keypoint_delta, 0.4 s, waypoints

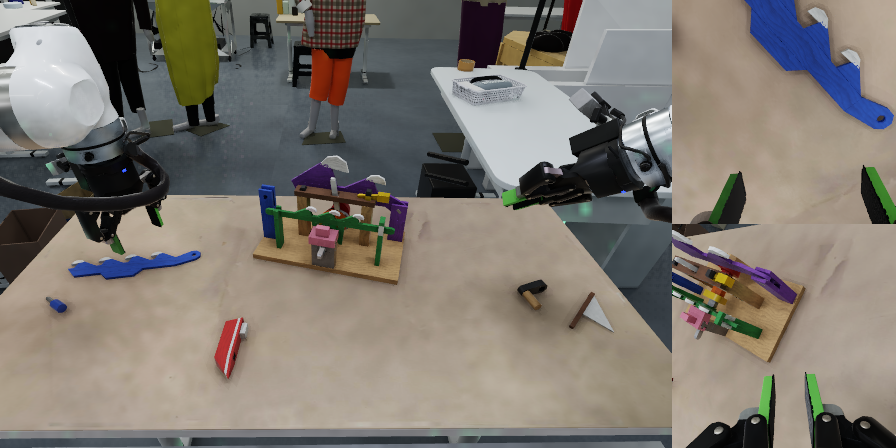R 305 336 515, -54 70 48, 84 46 28, 25. L -347 440 527, 5 100 -1, 44 -1 90, 83. Camera 557, 1 61 80, 100 -2 0

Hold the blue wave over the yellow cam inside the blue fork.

R500500500504502502496498499 L451532531446502508537499496
